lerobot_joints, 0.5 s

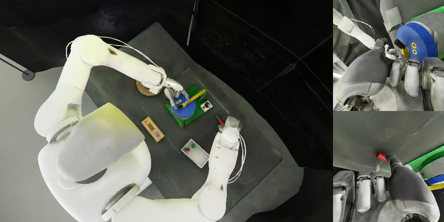R joints 76 -40 -7 62 -97 7 -8, 587 -227 34, 6 8 -99, -99 10 -5, 34, tips -51 -74 199, -47 -117 199, -27 -77 97, -7 -79 92, 11 -87 82. L joints 111 -29 -56 89 -16 -6 19, 444 15 146, -35 -75 -55, 91 -13 -41, 62, tips -56 58 198, -56 133 198, -27 78 99, -5 80 94, 13 85 84. Camera 222 -158 1119, 14 19 -97, 75 -66 -2
{"right_j1.pos": 76.2, "right_j2.pos": -39.7, "right_j3.pos": -6.6, "right_j4.pos": 61.9, "right_j5.pos": -96.8, "right_j6.pos": 7.2, "right_j7.pos": -8.4, "right_grip.pos": 35, "right_thumb_x.pos": -51.0, "right_thumb_y.pos": -74.4, "right_thumb_z.pos": 199.0, "right_index_x.pos": -47.5, "right_index_y.pos": -116.7, "right_index_z.pos": 198.6, "right_middle_x.pos": -27.2, "right_middle_y.pos": -76.9, "right_middle_z.pos": 96.6, "right_ring_x.pos": -7.4, "right_ring_y.pos": -79.3, "right_ring_z.pos": 91.6, "right_little_x.pos": 11.2, "right_little_y.pos": -86.6, "right_little_z.pos": 81.5, "left_j1.pos": 111.4, "left_j2.pos": -28.5, "left_j3.pos": -56.2, "left_j4.pos": 89.2, "left_j5.pos": -15.8, "left_j6.pos": -6.1, "left_j7.pos": 19.0, "left_grip.pos": 64, "left_thumb_x.pos": -55.7, "left_thumb_y.pos": 58.3, "left_thumb_z.pos": 197.8, "left_index_x.pos": -56.0, "left_index_y.pos": 132.6, "left_index_z.pos": 198.2, "left_middle_x.pos": -26.6, "left_middle_y.pos": 78.0, "left_middle_z.pos": 98.6, "left_ring_x.pos": -5.5, "left_ring_y.pos": 79.5, "left_ring_z.pos": 93.6, "left_little_x.pos": 12.5, "left_little_y.pos": 85.4, "left_little_z.pos": 84.1}

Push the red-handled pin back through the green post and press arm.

{"right_j1.pos": 73.8, "right_j2.pos": -36.9, "right_j3.pos": -6.9, "right_j4.pos": 58.0, "right_j5.pos": -97.1, "right_j6.pos": 4.8, "right_j7.pos": -8.3, "right_grip.pos": 16, "right_thumb_x.pos": -46.0, "right_thumb_y.pos": -84.1, "right_thumb_z.pos": 195.1, "right_index_x.pos": -43.1, "right_index_y.pos": -105.0, "right_index_z.pos": 194.8, "right_middle_x.pos": -27.2, "right_middle_y.pos": -76.9, "right_middle_z.pos": 96.6, "right_ring_x.pos": -7.4, "right_ring_y.pos": -79.3, "right_ring_z.pos": 91.6, "right_little_x.pos": 11.2, "right_little_y.pos": -86.6, "right_little_z.pos": 81.5, "left_j1.pos": 111.3, "left_j2.pos": -28.4, "left_j3.pos": -56.3, "left_j4.pos": 89.1, "left_j5.pos": -15.8, "left_j6.pos": -5.9, "left_j7.pos": 18.8, "left_grip.pos": 66, "left_thumb_x.pos": -55.3, "left_thumb_y.pos": 59.1, "left_thumb_z.pos": 197.8, "left_index_x.pos": -55.8, "left_index_y.pos": 132.0, "left_index_z.pos": 198.2, "left_middle_x.pos": -26.6, "left_middle_y.pos": 78.0, "left_middle_z.pos": 98.6, "left_ring_x.pos": -5.4, "left_ring_y.pos": 79.5, "left_ring_z.pos": 93.6, "left_little_x.pos": 12.5, "left_little_y.pos": 85.4, "left_little_z.pos": 84.1}
